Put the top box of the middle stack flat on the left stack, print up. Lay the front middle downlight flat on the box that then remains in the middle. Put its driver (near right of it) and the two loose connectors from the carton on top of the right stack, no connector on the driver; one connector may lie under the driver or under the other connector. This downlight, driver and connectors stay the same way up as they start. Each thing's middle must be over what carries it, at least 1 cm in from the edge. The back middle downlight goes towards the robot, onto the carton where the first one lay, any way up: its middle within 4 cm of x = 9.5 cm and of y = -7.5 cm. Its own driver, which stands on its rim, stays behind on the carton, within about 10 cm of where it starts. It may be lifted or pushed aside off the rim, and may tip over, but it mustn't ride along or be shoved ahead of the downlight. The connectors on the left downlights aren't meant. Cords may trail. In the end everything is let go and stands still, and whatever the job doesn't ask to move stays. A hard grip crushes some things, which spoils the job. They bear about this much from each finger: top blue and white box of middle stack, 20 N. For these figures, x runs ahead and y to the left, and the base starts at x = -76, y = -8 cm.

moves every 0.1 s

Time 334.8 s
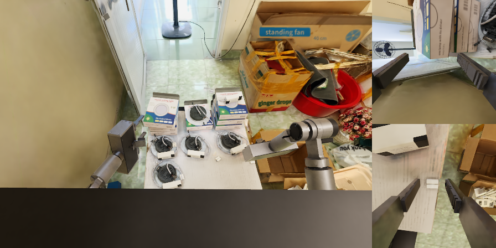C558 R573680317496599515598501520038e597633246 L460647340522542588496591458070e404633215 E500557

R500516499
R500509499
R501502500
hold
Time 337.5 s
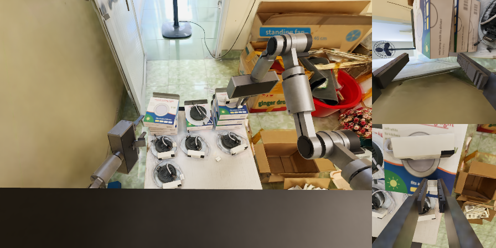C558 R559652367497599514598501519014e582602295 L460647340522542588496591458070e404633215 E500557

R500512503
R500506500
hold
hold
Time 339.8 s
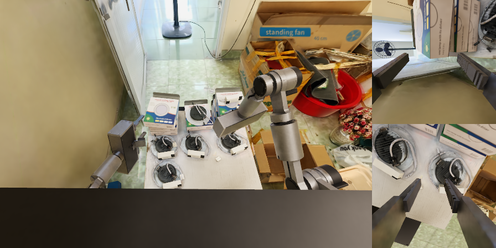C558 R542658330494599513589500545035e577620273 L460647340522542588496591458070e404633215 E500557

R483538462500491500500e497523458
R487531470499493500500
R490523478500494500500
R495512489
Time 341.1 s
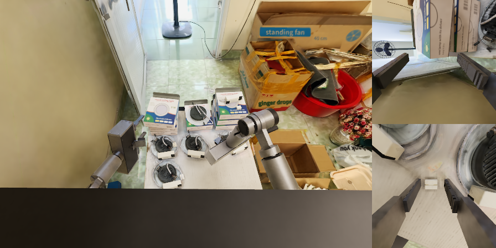C558 R536683319492599512583500555035e579629256 L460647340522542588496591458070e404633215 E500557

R500508500
R501502500
hold
hold
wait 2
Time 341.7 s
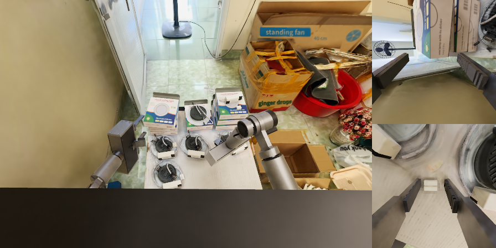C558 R536684319492599512583500555035e579629255 L460647340522542588496591458070e404633215 E500557

R500500500500500500465
R500500500500500500465
R500499500500500500475
R500499500500500500486
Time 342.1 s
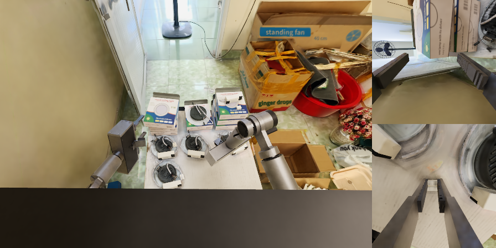C558 R536684319492599512583500555014e579629255 L460647340522542588496591458070e404633215 E500557

R500500500500500500486
R500500500500500500486
R500486500
R500473500
R501458503
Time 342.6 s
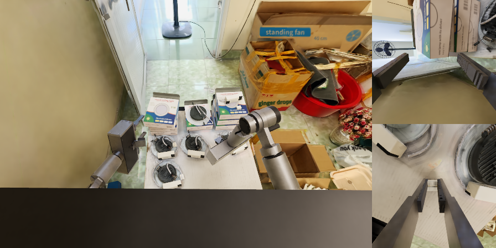C558 R537677319493599511583500555015e579628258 L460647340522542588496591458070e404633215 E500557

R501447505
R506448519501501501490
R511453532501502501490
R515465543501503500490
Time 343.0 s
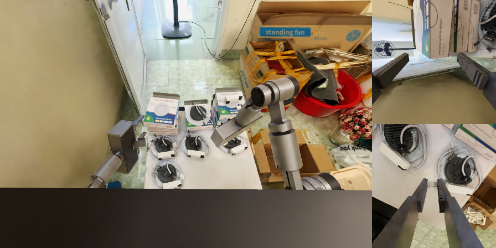C558 R540657328492599512584500554015e577620272 L460647340522542588496591458070e404633215 E500557

R517472550500503500490
R516478554500503500490
R513482557501503500490
R507490558501503500490
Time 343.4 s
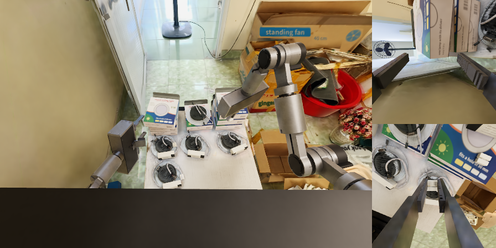C558 R546649351493599513586500550015e578608288 L460647340522542588496591458070e404633215 E500557

R502496558500504500490
R501507539
R500517521
R500518507
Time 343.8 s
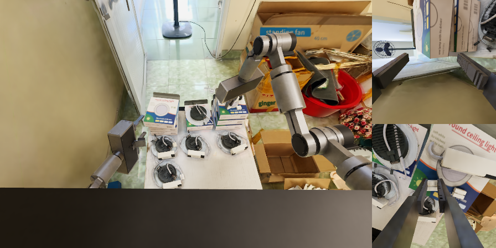C558 R547652366493599513588500547015e578599296 L460647340522542588496591458070e404633215 E500557

R500512502
R500506500
Re495501498
hold
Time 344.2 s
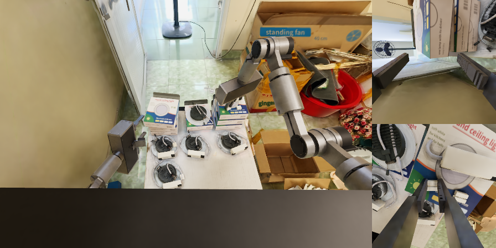C558 R547655366493599513588500548015e577600295 L460647340522542588496591458070e404633215 E500557

hold
hold
hold
R500499500500500500522
R500500500500500500522
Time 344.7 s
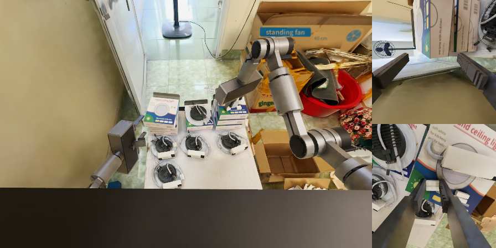C558 R547655366493599513588500548019e577600295 L460647340522542588496591458070e404633215 E500557

R500500500500500500516
hold
hold
hold
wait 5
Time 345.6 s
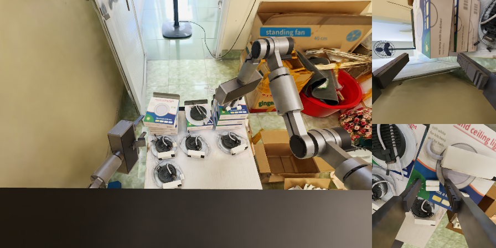C558 R547656366493599513588500548035e576600295 L460647340522542588496591458070e404633215 E500557

R500487500500500500540
R500474500500500500540
R490471488501505500540
R480472475502510500533
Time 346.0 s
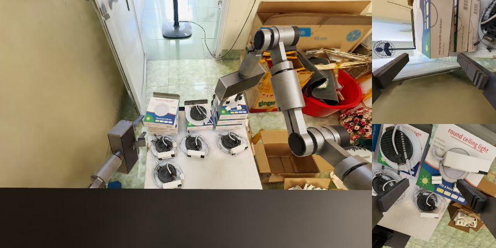C558 R544645363493599514590500543078e574599294 L460647340522542588496591458070e404633215 E500557

R470487463503513501520
R466500457503516501507
R465510457503516501500
R466518457503516500500e469523456
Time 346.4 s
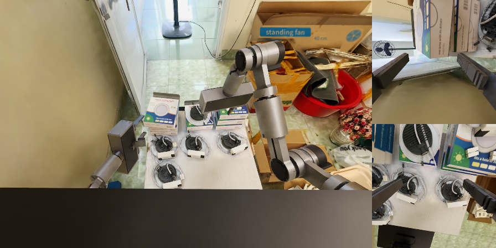C558 R530646345497598520598499520091e564608281 L460647340522542588496591458070e404633215 E500557

R468526459503516500500e472521453
R468530461503515501500
R471533463502514501500
R473535465502514501500
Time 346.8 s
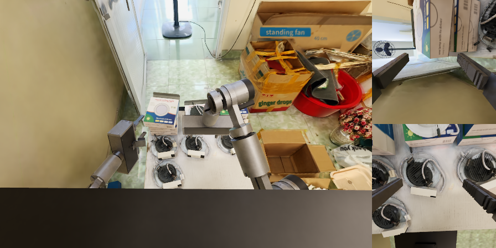C558 R518659330501597524600500496091e554616263 L460647340522542588496591458070e404633215 E500557

R479528472502511500500
R484521478502509500500
R492511490501505500500
R498503497
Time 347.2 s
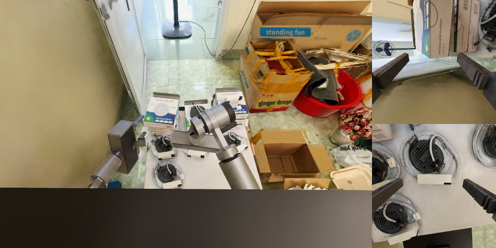C558 R512667322503597526599500486091e551618253 L460647340522542588496591458070e404633215 E500557

hold
hold
hold
R501512502
R502525504
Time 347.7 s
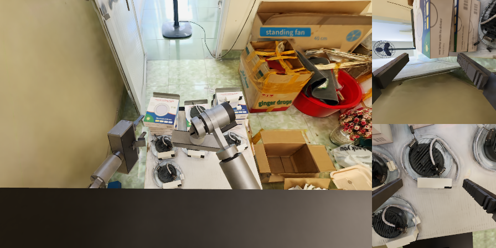C558 R512670324503596527599500486091e552618253 L460647340522542588496591458070e404633215 E500557

R502527503
R502527501
R501522500
R500516500
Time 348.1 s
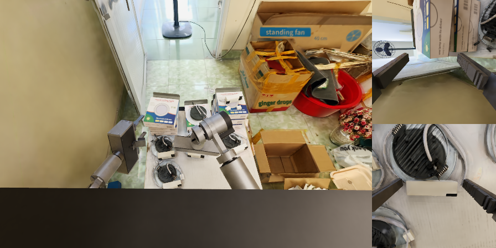C558 R513680324503596526599501486091e554620252 L460647340522542588496591458070e404633215 E500557

R500508500
hold
hold
hold
hold
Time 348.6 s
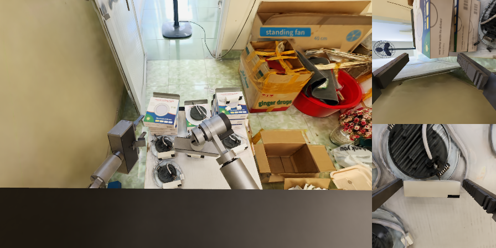C558 R513681324503596526599500486091e554620251 L460647340522542588496591458070e404633215 E500557

R500499500500500500460
R500499500500500500460
R500500500500500500460
R500500500500500500460
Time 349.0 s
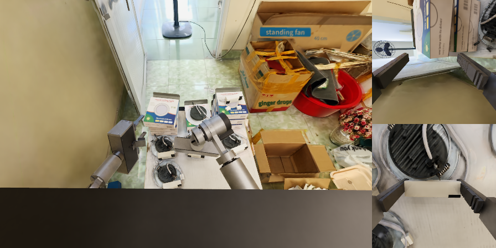C558 R513681324503596526599500486071e554620251 L460647340522542588496591458070e404633215 E500557

R500500500500500500460
R500499500500500500460
R501493499500495500490
R503487498500490500490
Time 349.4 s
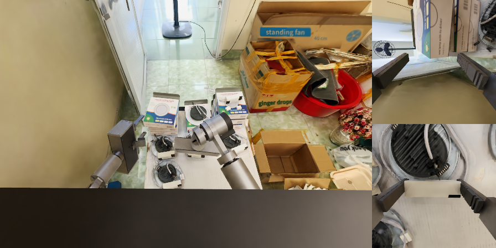C558 R513680324502596526599500489071e555621251 L460647340522542588496591458070e404633215 E500557

R505491497500482500490
R507498496500475500490
R509500495500473500490
R508500495500473500490
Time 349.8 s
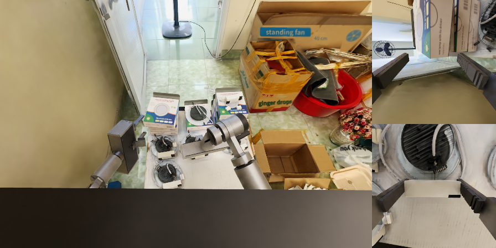C558 R515678322494596526597500523071e562625251 L460647340522542588496591458070e404633215 E500557

R507503496500478500490
R506505497500484500490
R503507498500492500490
R501509500
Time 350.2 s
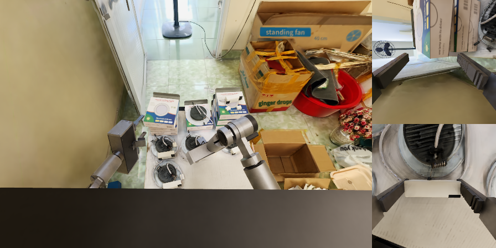C558 R517680321488596524589500546071e569628251 L460647340522542588496591458070e404633215 E500557

R500506500
hold
hold
hold
hold
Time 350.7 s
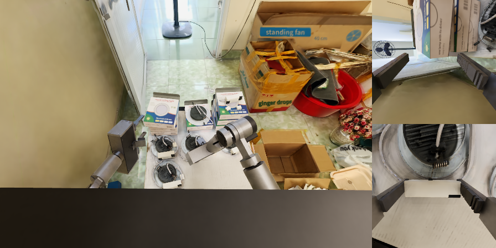C558 R517681321487596524589500546071e569628251 L460647340522542588496591458070e404633215 E500557

R500500500500500500522
R500500500500500500522
R500499500500500500518
R500500500500500500505
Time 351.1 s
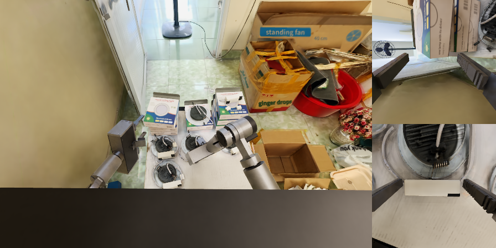C558 R517681321487596524589500546092e569628251 L460647340522542588496591458070e404633215 E500557

hold
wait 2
R500486500
R500472500
R496469509500507500500
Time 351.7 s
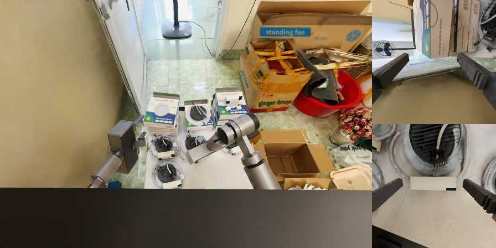C558 R517675321488596524590500544092e567626253 L460647340522542588496591458070e404633215 E500557

R493472517499514500500
R488482526498521500500
R485491532497527500500
R485493531498525499500
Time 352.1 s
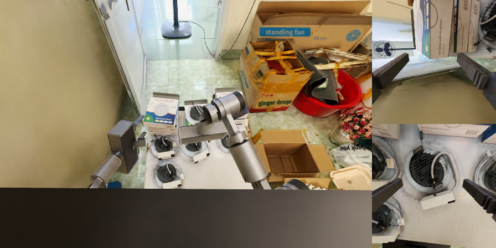C558 R513669332497597522599501512092e557617263 L460647340522542588496591458070e404633215 E500557

R486493528498522499500
R492496515499512500500
R498497504
hold
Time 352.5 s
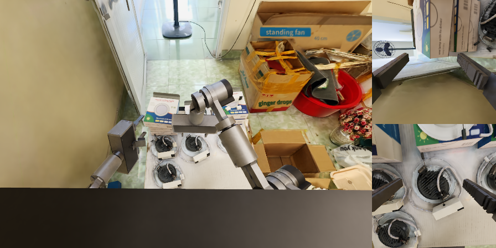C558 R510667338500598522600501497092e552611268 L460647340522542588496591458070e404633215 E500557

hold
hold
R500512497
R501525494
R501529495
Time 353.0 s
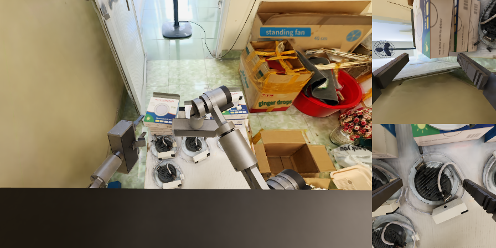C558 R510673336500598522600501497092e553613266 L460647340522542588496591458070e404633215 E500557

R501528497
R501521499
R500516499
R500508500
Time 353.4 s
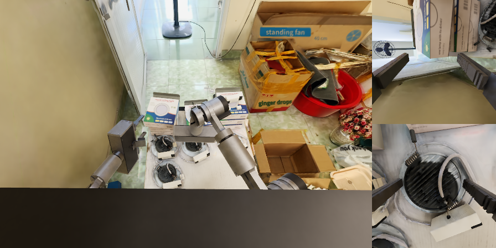C558 R510682336500598522600501497092e554614265 L460647340522542588496591458070e404633215 E500557

hold
hold
hold
hold
R500499500500500500460
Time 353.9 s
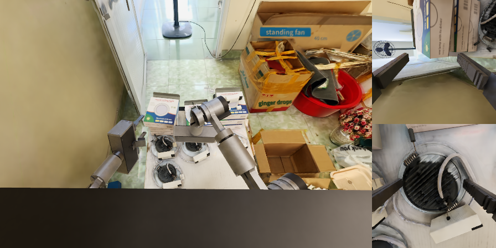C558 R510682336500598521600501497087e554614265 L460647340522542588496591458070e404633215 E500557

R500500500500500500460
R500500500500500500460
R500499500500500500460
R500499500500500500460
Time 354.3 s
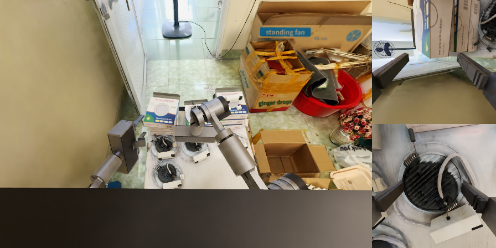C558 R510682336500598521600501497074e554614265 L460647340522542588496591458070e404633215 E500557

R500500500500500500460
R501494500
R502487500
R502479501
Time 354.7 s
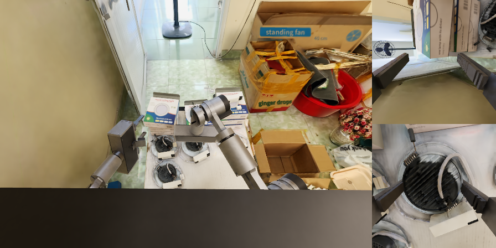C558 R511679335500598521600501497074e554614265 L460647340522542588496591458070e404633215 E500557

R502473501
R501472501
R500474501
R500485500
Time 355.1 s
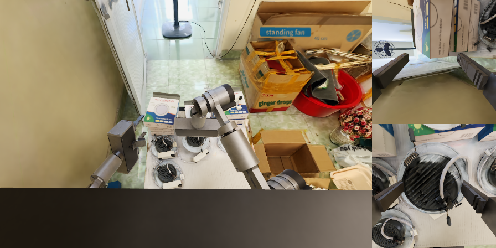C558 R511669335500598521600500497074e553613266 L460647340522542588496591458070e404633215 E500557

R500496500
hold
hold
hold
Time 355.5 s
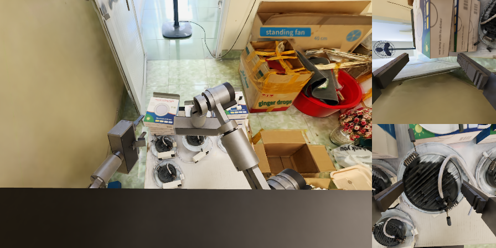C558 R511668336500598522600501497074e553613266 L460647340522542588496591458070e404633215 E500557

hold
hold
R503499489
R506499477
R509501461
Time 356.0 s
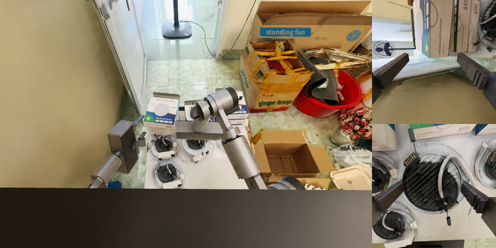C558 R513667329500598522600501497074e553616261 L460647340522542588496591458070e404633215 E500557

R512501450
R513501445
R514502444
R512514451
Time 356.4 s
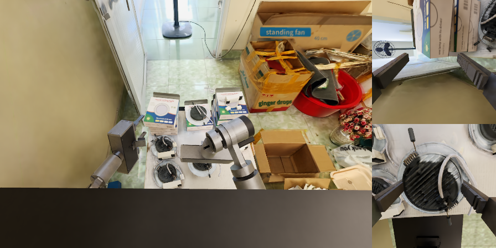C558 R518668307500598522600501497074e557624243 L460647340522542588496591458070e404633215 E500557

R511526457
R507529475
R502527490
R501519498
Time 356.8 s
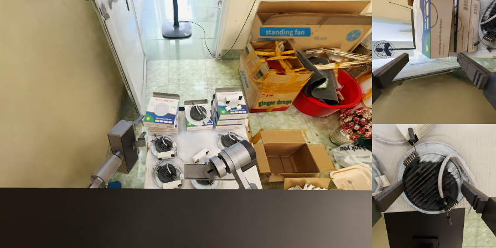C558 R520679298500598522600501497074e563628232 L460647340522542588496591458070e404633215 E500557

R501512499
R500505500
hold
hold
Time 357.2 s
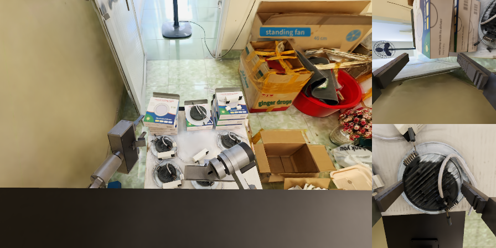C558 R521681298500598522600501497074e563628232 L460647340522542588496591458070e404633215 E500557

hold
R500500500500500500519
R500500500500500500519
R500500500500500500515
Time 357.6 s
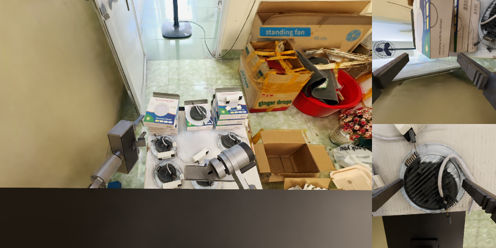C558 R520681298500598522600501497090e563628232 L460647340522542588496591458070e404633215 E500557

hold
hold
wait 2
R500487500
R500474500
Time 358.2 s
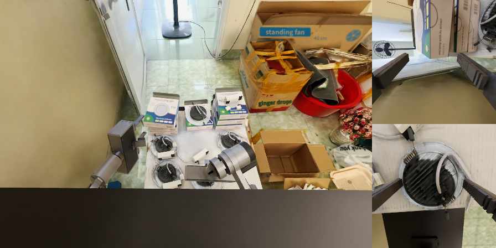C558 R521679297500598521600500496092e563628232 L460647340522542588496591458070e404633215 E500557

R511464502
R524459503
R537465505
R547470506
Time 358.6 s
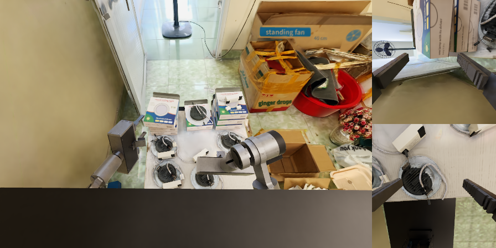C558 R533663299500598521600501497092e564628237 L460647340522542588496591458070e404633215 E500557

R549473506
R548474506
R539479505
R529484504
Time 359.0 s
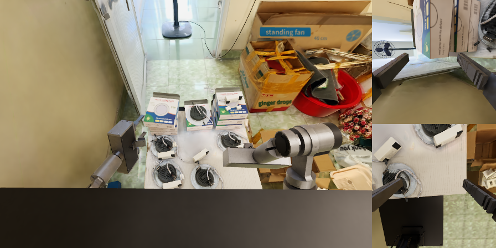C558 R551653301500598521600501497092e571630245 L460647340522542588496591458070e404633215 E500557

R515492502
R504498501
hold
hold
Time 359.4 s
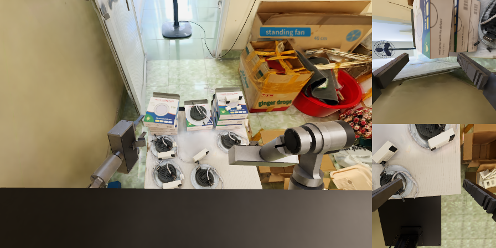C558 R554652301500598522600501496092e573630247 L460647340522542588496591458070e404633215 E500557

hold
hold
hold
hold
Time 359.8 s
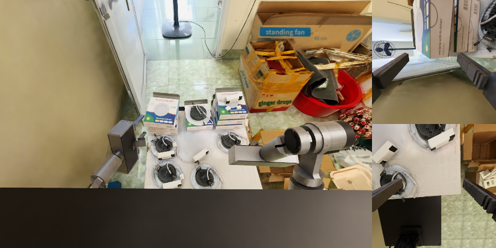C558 R553652301500598522600501496092e573630247 L460647340522542588496591458070e404633215 E500557

hold
hold
hold
hold
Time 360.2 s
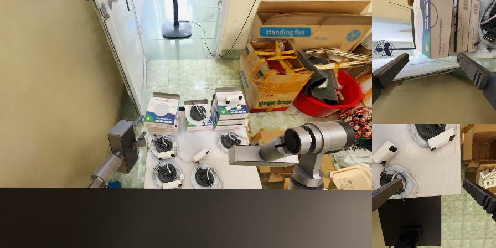C558 R553652301500598522600501496092e573630247 L460647340522542588496591458070e404633215 E500557

hold
hold
hold
hold
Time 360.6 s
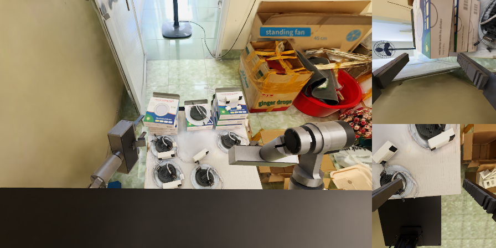C558 R553652301500598522600501496092e573630247 L460647340522542588496591458070e404633215 E500557

done
